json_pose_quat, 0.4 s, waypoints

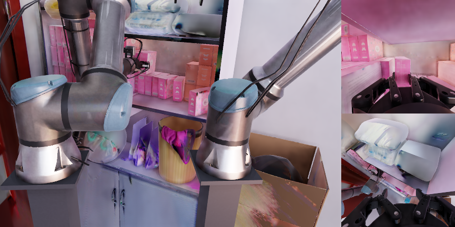R 377 -163 450, 52 1 -85, -2 -100 -3, 88. L 698 -8 181, 92 -40 -5, -40 -92 -2, 39. Camera -564 -3 373, 93 -12 -35, -11 -99 5
{"right": {"position": [0.377, -0.163, 0.450], "rotation": [0.010, -0.963, 0.012, -0.270], "gripper": 0.088}, "left": {"position": [0.698, -0.008, 0.181], "rotation": [0.134, 0.708, -0.155, 0.676], "gripper": 0.039}}

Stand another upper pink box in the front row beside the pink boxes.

{"left": {"position": [0.556, 0.107, 0.212], "rotation": [0.192, 0.692, -0.209, 0.664], "gripper": 0.000}}
